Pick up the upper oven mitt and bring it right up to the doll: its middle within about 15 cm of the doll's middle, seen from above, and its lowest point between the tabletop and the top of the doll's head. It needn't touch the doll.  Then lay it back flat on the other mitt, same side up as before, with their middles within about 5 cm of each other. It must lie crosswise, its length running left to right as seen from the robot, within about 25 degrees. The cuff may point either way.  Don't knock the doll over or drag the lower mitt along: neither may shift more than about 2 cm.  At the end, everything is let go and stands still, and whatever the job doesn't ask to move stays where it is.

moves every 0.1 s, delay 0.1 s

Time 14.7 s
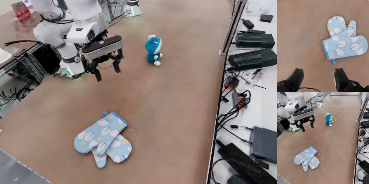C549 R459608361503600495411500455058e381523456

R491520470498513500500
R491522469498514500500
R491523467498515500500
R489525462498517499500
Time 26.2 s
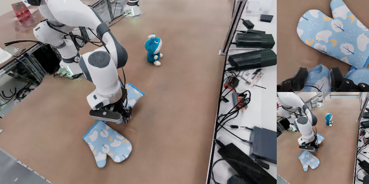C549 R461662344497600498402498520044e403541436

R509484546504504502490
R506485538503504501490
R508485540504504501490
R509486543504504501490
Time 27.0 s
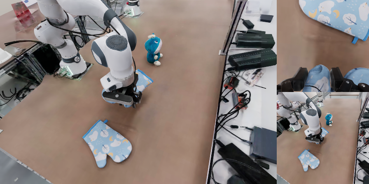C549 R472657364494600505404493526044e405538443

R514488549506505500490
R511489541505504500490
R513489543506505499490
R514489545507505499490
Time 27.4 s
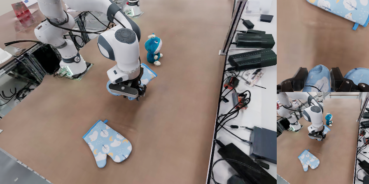C549 R477656375492599509405489529044e405537446

R517488550508506499490
R514489542506505499490
R516488543506505499490
R517488544507506499490
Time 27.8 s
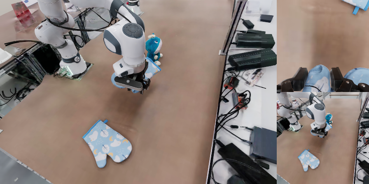C549 R482654385491599513406487532044e406536448

R519488549508506499490
R516489540506505498490
R517489540506505498490
R518489543506505499490
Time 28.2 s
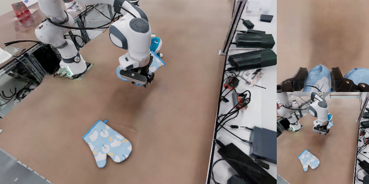C549 R488653396491598518407485535044e407536451

R520488548507506499490
R516489539506505499490
R517489541506505499490
R517489542506505499490
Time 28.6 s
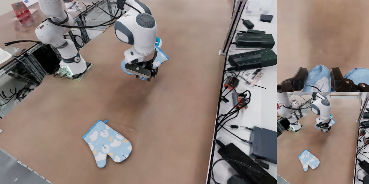C549 R493652406491597521409483537044e408535453

R520489547507505499490
R516490539506504499490
R517490540506504499490
R516491539506504499490
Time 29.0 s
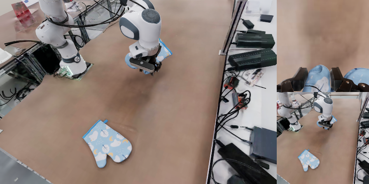C549 R498651417491596525410481539044e409535455

R516491539506504499490
R514492535505504499490
R512493531504504499490
R510494527504503499490
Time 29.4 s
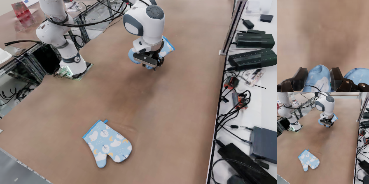C549 R502650427491596528411480541044e410535457

R509494524504503499490
R508494521504503499490
R507494518504503499490
R506495517504502499490
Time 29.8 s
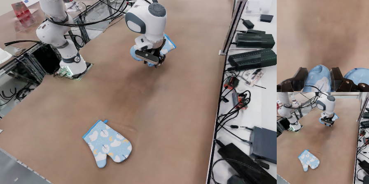C549 R504650431491595529411479542044e410535458

R506495516504502499490
R506495517504502499490
R506495516503502499490
R505496513503502499490
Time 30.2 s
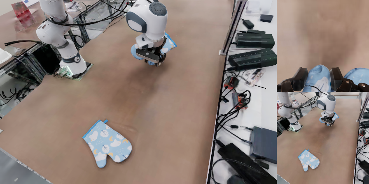C549 R505650433491595529411479541044e410535458

R504496511503502499490
R503496509503502499490
R503496507503502499490
R503496507503502499490
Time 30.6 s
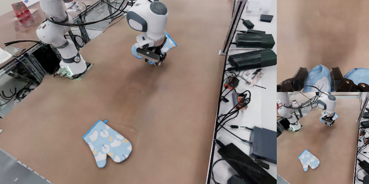C549 R506650435491595530412479542044e411535459

R502496506503502499490
R501497504
R499498501
R498499499
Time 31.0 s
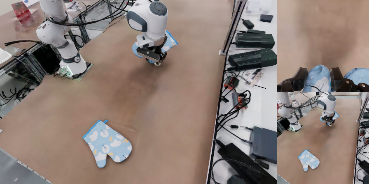C549 R507649437493594532412479543044e411535459

R498499499
hold
hold
hold
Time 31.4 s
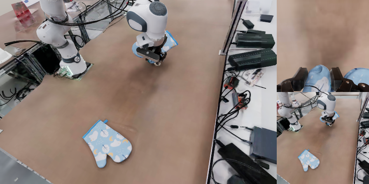C549 R507649436493594532412478543044e411535459

R494499486499498499490
R488500472498497499490
R488500473498497499490
R485501466497497499490
R482501462497496500490
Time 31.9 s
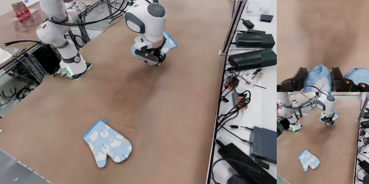C549 R504649430494595531412480543044e410535458

R479502456496494500490
R482502464496495500490
R481503462495494500490
R481503461494493500490
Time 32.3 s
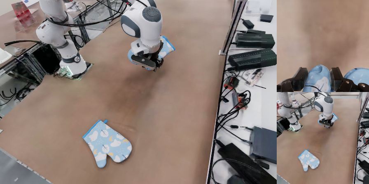C549 R500649419494595530411482541044e409535455

R479504455494492500490
R483503462494494500490
R482504460494494499490
R482505457493493499490
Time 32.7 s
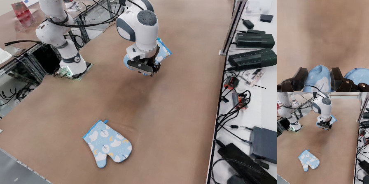C549 R495650409493596527409483538044e408535453

R481506452492492499490
R485506459493493499490
R485507458492493498490
R485508455492492498490
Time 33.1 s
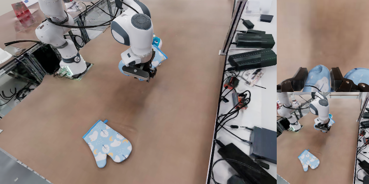C549 R489650399493597523407485534044e407535451

R483509451491491498490
R485510459492492499490
R484511458492492499490
R484513456491492499490
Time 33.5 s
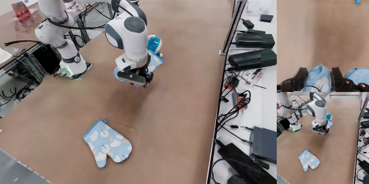C549 R485650388494598518405489529044e406535449

R482514451491491499490
R485514459492492499490
R483514458492492499490
R483514456492492499490
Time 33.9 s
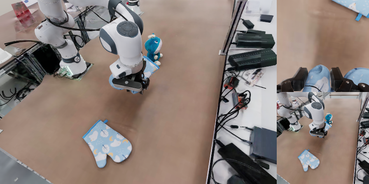C549 R480651377495599513403492525044e405536447

R481514451491491499490
R484513459492492499490
R483514458492492499490
R483514456492491499490
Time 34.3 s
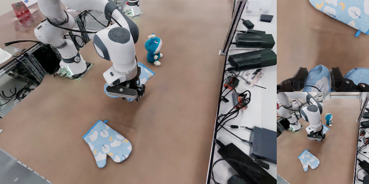C549 R475652366496600508402495520044e404537444

R481515452491491500490
R484514459492492500490
R484514458492492500490
R485514455492492500490
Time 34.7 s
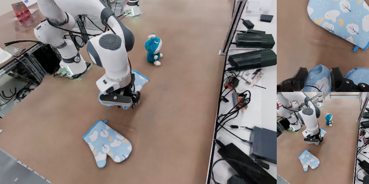C549 R469655356498600503401497515044e403538441

R483514450492491500490
R486513457493493500490
R486514455493493500490
R486515453493493500490
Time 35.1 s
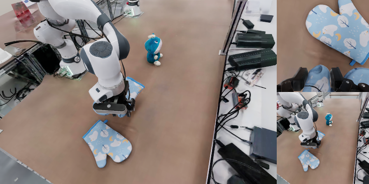C549 R464656346499600499401499511044e403540438

R485516449493492500490
R488515456494493501490
R487517455494493500490
R488518453494494500490
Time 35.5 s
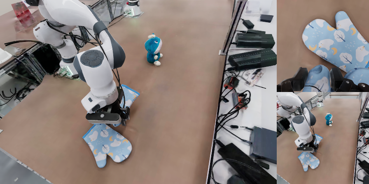C549 R458659335499600495400500507044e403543433

R486519449494494500490
R490517457495494500490
R490520456496495500490
R490522455496496499490
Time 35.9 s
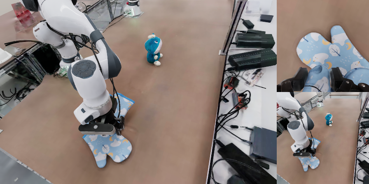C549 R453662325499600493400499504044e403547428

R490524453497497499490
R490530453497497499490
R492533456498497498490
R496532463499497498490
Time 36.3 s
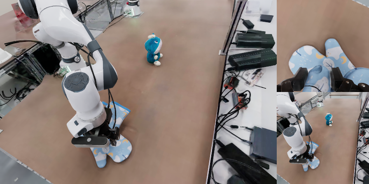C549 R447666314498600491400498503044e403553423

R500532471499498498490
R503530478499498498490
R505528483499498498490
R506525486499497498490
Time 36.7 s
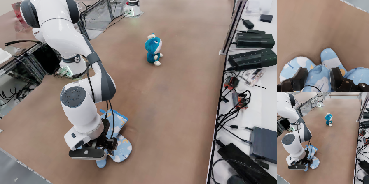C549 R445673309498600491400498503044e403559418

R506520487499497498490
R506518489498498497490
R506517490498498497490
R506517491498498497490
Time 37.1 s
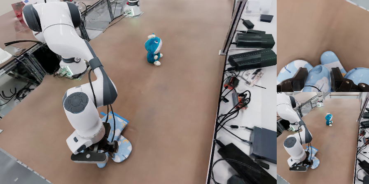C549 R445677307498600491400498503044e404563416

R506518491498498497490
R506518491498498497490
R506516491499498497490
R505513491499498497490
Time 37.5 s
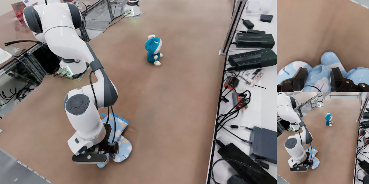C549 R445679307498600491400498503044e404564416

R505511491499498497490
R505509492498498497490
R505509493499498497490
R506509493499498497490
